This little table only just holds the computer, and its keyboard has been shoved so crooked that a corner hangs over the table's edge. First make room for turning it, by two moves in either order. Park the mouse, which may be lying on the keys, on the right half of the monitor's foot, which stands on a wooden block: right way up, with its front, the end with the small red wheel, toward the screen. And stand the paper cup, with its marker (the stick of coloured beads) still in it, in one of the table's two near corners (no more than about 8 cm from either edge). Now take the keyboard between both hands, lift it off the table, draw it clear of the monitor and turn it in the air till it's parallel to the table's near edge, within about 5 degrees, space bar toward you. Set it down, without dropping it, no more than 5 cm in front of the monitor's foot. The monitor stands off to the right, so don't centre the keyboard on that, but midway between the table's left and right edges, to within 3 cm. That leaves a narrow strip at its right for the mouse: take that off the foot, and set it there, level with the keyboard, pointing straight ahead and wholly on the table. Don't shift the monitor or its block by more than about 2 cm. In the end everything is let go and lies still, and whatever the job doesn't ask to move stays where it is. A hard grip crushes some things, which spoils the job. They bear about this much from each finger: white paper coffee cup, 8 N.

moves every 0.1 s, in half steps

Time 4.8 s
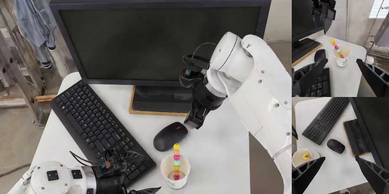C552 R503682372462591517540500592084e550631285 L477689332578556530535502406085e371674261

R504500499
R500500500
hold
hold
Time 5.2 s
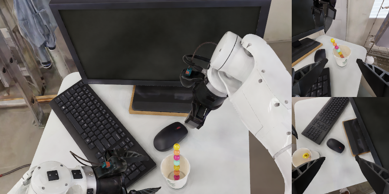C552 R504682372462591517540500592084e550630285 L477689332577556530535502406085e371674261

hold
hold
hold
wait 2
L517514508
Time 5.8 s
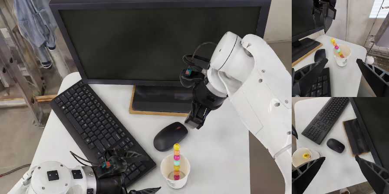C552 R504682372462591517540500592084e550630285 L478690332577556530535502406085e372674262

L532528514
L545536518
L547538522
L545534520
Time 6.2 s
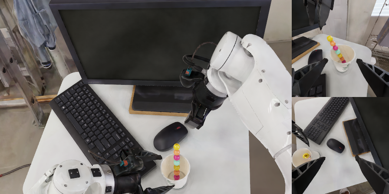C552 R504682372462591517540500592084e550630285 L486698336577556530535502406085e379676265

L539528519
L524516511
L517510508
L521512509
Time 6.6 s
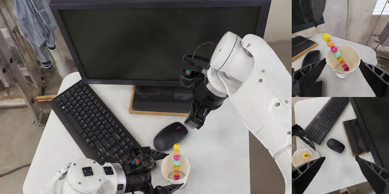C552 R504682372462591517540500592084e550630285 L491702338577556530535502406085e383676267

L515508506
L504502503502498500495
L500498502502498500495
L502498498500500498495
